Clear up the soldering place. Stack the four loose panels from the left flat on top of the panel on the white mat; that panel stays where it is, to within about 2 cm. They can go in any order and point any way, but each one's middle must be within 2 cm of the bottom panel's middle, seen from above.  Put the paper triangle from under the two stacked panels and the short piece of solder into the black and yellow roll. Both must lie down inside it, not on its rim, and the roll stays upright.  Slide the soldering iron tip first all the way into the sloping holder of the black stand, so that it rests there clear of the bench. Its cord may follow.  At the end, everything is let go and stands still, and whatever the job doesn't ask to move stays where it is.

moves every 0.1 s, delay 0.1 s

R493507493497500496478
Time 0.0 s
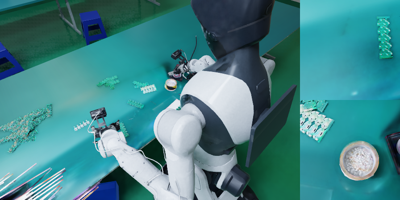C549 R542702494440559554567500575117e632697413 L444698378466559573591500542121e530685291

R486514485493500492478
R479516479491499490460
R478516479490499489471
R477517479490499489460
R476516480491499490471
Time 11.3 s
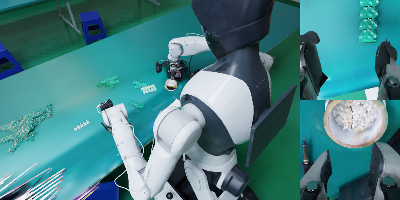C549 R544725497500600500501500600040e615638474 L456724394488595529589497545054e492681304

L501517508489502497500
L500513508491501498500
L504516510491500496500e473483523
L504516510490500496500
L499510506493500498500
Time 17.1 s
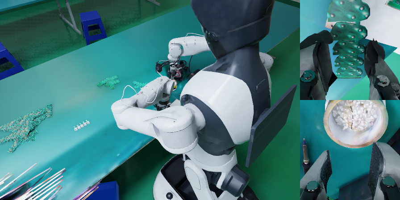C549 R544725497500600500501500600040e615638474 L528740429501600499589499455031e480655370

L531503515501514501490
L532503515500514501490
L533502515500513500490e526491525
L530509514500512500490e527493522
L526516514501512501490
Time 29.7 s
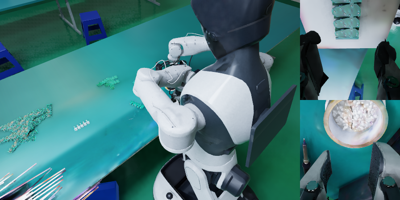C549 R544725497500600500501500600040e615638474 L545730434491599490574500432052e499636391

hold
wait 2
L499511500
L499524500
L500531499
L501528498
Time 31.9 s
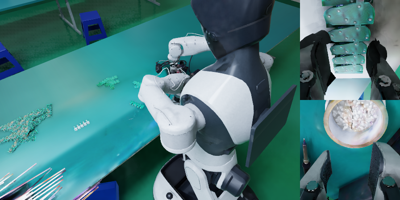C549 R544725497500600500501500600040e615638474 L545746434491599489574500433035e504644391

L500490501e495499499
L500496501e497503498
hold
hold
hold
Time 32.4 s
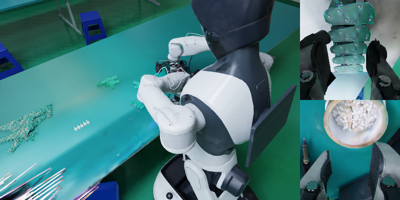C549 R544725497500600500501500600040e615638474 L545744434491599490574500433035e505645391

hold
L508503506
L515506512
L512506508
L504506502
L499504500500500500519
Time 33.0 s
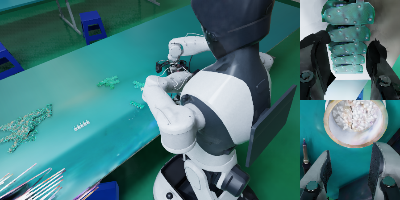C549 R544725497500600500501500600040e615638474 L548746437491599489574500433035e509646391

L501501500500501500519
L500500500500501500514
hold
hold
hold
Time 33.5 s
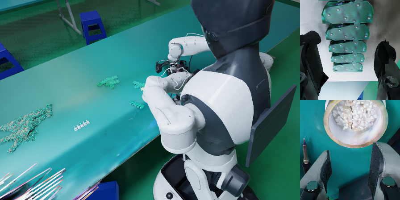C549 R544725497500600500501500600040e615638474 L549746437491599489574499432052e508645391

hold
L500480501
L500460501
L500457503
L500464502
L500480501
L500492502
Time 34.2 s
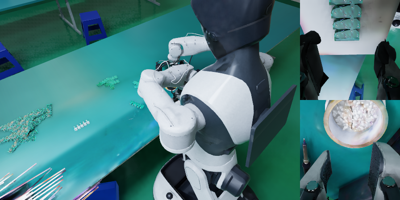C549 R544725497500600500501500600040e615638474 L549730437491599490573499432052e503638392

hold
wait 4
L488501503500505501500
L476501506500511501500
L467502508500514501500
L465502508500515502500
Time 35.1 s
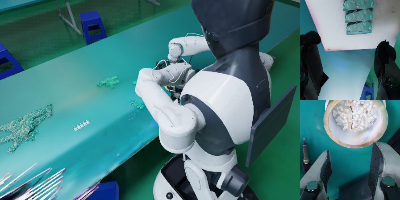C549 R544725497500600500501500600040e615638474 L539730439489599491562500421052e499635391

L464503508500516502500
L464503507500516502500
L464503507500516502500
L465503507500516501500
L464503507499516501500
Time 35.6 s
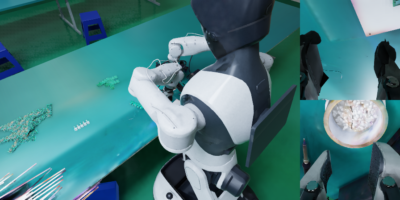C549 R544725497500600500501500600040e615638474 L524732443485599495538501407052e494633389

L463503507499515502500
L464504508500515502500
L464504507500515502500
L464505506499515502500
L464505507499515501500
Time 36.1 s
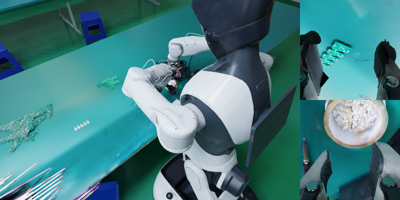C549 R544725497500600500501500600040e615638474 L506733448481598500509501400052e488631386

L465505507500515501500
L465506505500515501500
L466507504499515501500
L466508504498514501500e501491502
L479506501498508501500e506487506
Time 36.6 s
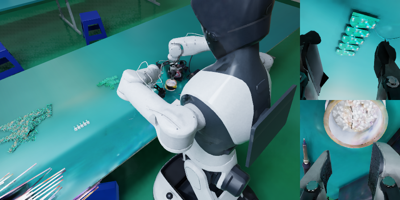C549 R544725497500600500501500600040e615638474 L490736451482598505481501402052e484631384

L478501503500508503500
L480502505500510502500
L478503503499508502500
L484502502500505501500e508491506
L489502502500505501500e509490507
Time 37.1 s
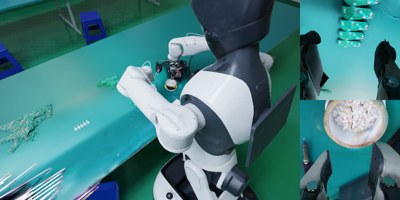C549 R544725497500600500501500600040e615638474 L482738453481598508468501405052e486628386

L486501502499506502500
L488501502500504501500
L491501501500503501500
L493502500
L493501501500502501500e506497504
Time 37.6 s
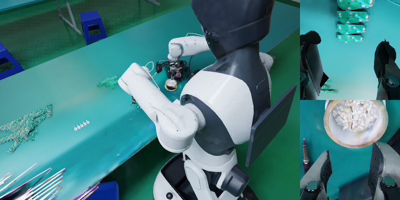C549 R544725497500600500501500600040e615638474 L477738454480598509461500408052e488625387

L494502501500503501500e507497504
L492501500499504501500
L494501500
L498500501
hold
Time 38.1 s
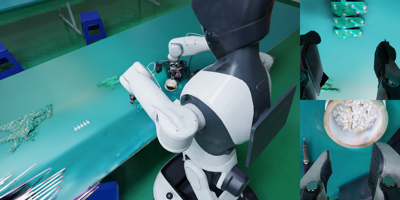C549 R544725497500600500501500600040e615638474 L475738455480598509458500409052e489626388

hold
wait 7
L500514498500502500500
L500525498500504500500
L501526496500503500500
L500516499
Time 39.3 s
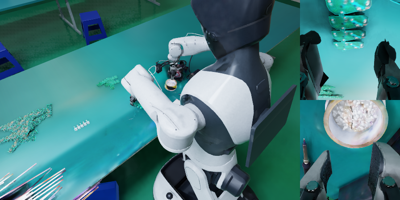C549 R544725497500600500501500600040e615638474 L475746454480597510454500411052e491630388

L499509500
L500505501
L501504500
L501502501500500500471
L500501501500500500471
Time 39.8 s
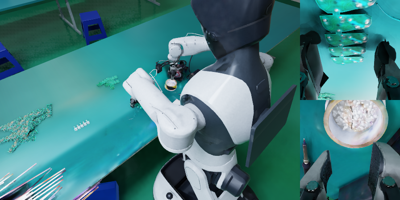C549 R544725497500600500501500600040e615638474 L475748454480597510454500411039e492633388

L500500500500500500481
L500500499500500500488
L500500499500500500488
L500500500500500500488
L500485500
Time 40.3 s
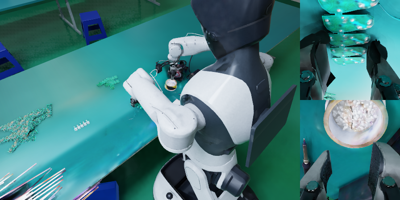C549 R544725497500600500501500600040e615638474 L475748454480597510454500411036e491632388

L500470500
L498475503
L498489503
hold
L500498501
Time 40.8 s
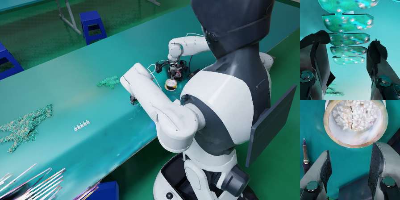C549 R544725497500600500501500600040e615638474 L475741454480597510454499411036e489626388

L499498502
L499498502
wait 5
L511499497500494500490
L523498494500488500490
L534498492500486499490
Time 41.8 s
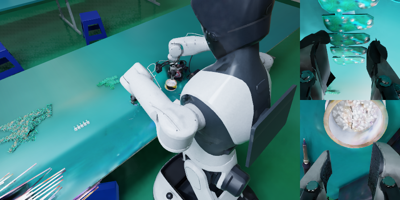C549 R544725497500600500501500600040e615638474 L478740453478597508463500407036e489626388

L537497491500486499490
L537498490500487499490
L537498490500487499490
L537499490499486499490e511498506
L538500491500486499490e514499507
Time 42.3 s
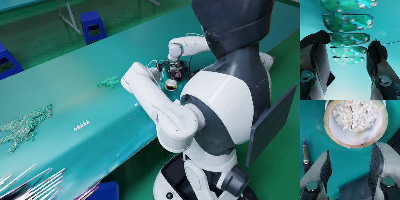C549 R544725497500600500501500600040e615638474 L496739448478598502490499401036e491626389

L535499492500485501490
L535499491500484500490
L537500492500484499490
L536501490500484500490e506514501
L537501490500483500490e505519500
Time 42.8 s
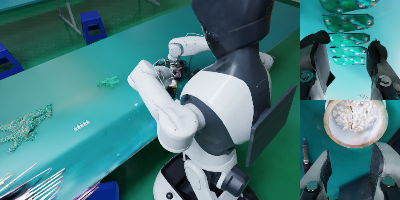C549 R544725497500600500501500600040e615638474 L512738444476597496520501402036e498627392

L540503488499481498490
L537504490500481498490
L535504491500481499490
L535504490500482500490e511519501
L537504490500483500490e512519500
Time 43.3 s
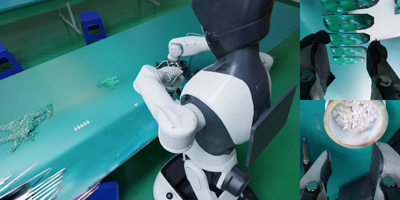C549 R544725497500600500501500600040e615638474 L528738439479597489552501415036e503634393

L539505489499484498490
L537505489499485499490
L529512491500487499490
L523518493500490499490
L512515496499495500490
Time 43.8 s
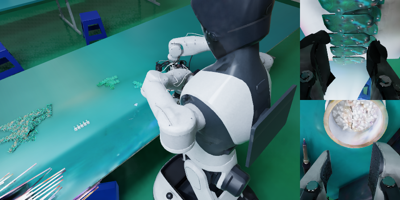C549 R544725497500600500501500600040e615638474 L544743435485598484572500431036e509641393

L505510497
L501505498500500500518
L500502498500500500518
L500501498500500500514
hold
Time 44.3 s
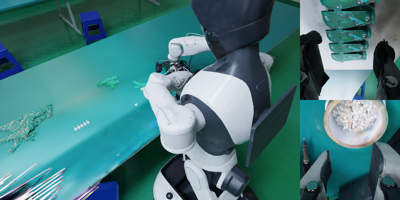C549 R544725497500600500501500600040e615638474 L545745434485597484573500431052e511643393

hold
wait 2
L500490500
L500479500
L501472501
L501471501
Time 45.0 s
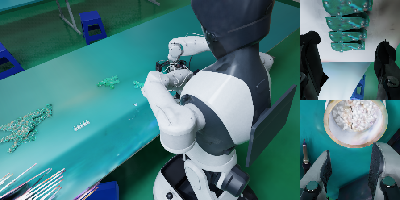C549 R544725497500600500501500600040e615638474 L545739434484597484573500432052e509640393

L500482501
L500493502
hold
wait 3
L489499498501500500506
L477499495502500501506
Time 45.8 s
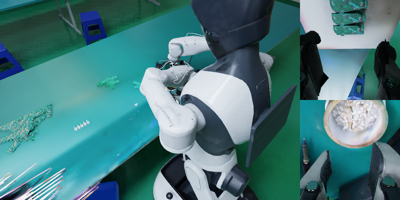C549 R544725497500600500501500600040e615638474 L544734434485598484573500431054e504636393

L465499494503499502514
L463499493503500502511
L463499493503500502507
L463500493503500502511
L463500493504500502510
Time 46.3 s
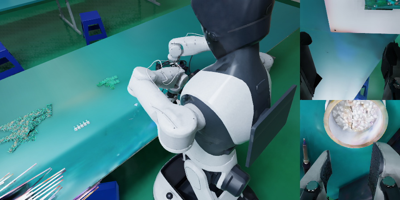C549 R544725497500600500501500600040e615638474 L525734431482598491573507432074e490631388

L462499492504500502507
L463499492503500502512
L463499492503499502511
L464500492503500502506
L463500492503500502511
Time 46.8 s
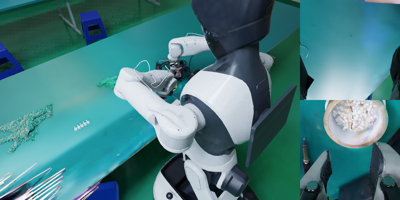C549 R544725497500600500501500600040e615638474 L508733428479598496573513433087e480627381

L463500492503500501510
L463500492503500501507
L463500491503499502511
L463500491503499502511
L463500492503500502507
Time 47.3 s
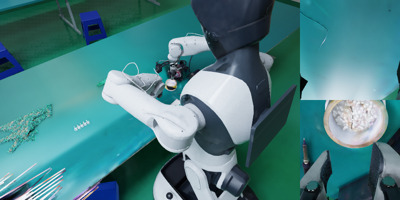C549 R544725497500600500501500600040e615638474 L490733425476597502573519434106e470623372

L463500492503500502511
L464500491503500502510
L463500491503500502507e484501476
L463500491503500501505e485503475
L465502491503499500500
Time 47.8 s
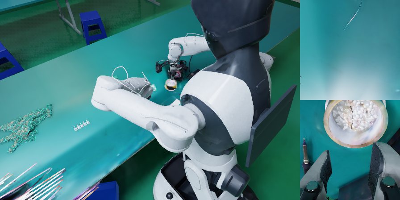C549 R544725497500600500501500600040e615638474 L471732422473596508571526435117e463621362

L466502491503499501500
L464501491503499502500
L462501492503499502500
L462501491503499502500
L463501491503499502500e492505478
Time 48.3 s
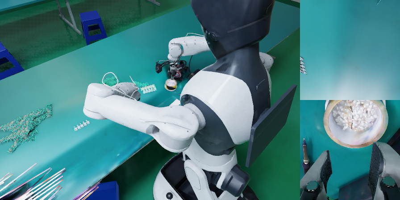C549 R544725497500600500501500600040e615638474 L451733419470594515571532437119e458621351

L463501491503499502500e492506478
L465502491503499501500
L464502492503500501500
L463503490503499502500
L463503490503499502500
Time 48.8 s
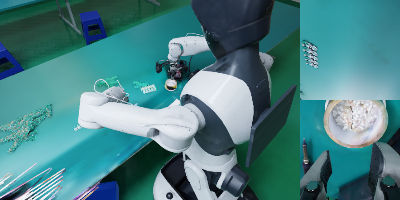C549 R544725497500600500501500600040e615638474 L435733416467592520570538439119e455622344

L464503490503499501500
L463503489503499501500e497509485
L463503489502499502500e497510486
L464504490503499501500
L464503492503500501500
